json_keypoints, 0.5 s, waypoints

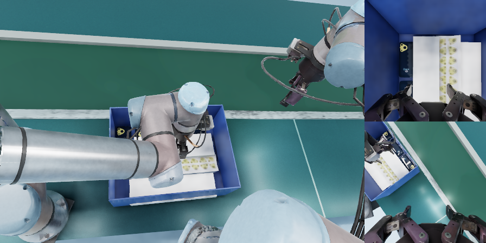R 519 -304 308, 1 0 -100, 97 -26 0, 87. L 341 -26 90, 0 0 -100, -92 -38 0, 87. Camera 22 -3 862, 47 -2 -88, 26 -95 16
{"right": {"points": [518.4, -304.2, 428.1, 467.2, -290.1, 307.8, 570.8, -318.2, 308.4]}, "left": {"points": [341.4, -26.4, 209.7, 291.9, -46.8, 89.7, 390.9, -6.1, 89.7]}}

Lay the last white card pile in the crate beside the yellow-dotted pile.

{"right": {"points": [518.5, -304.1, 428.0, 467.3, -290.1, 307.8, 571.0, -318.1, 308.3]}, "left": {"points": [279.6, 36.5, 364.6, 230.0, 15.8, 244.6, 329.6, 56.7, 244.6]}}
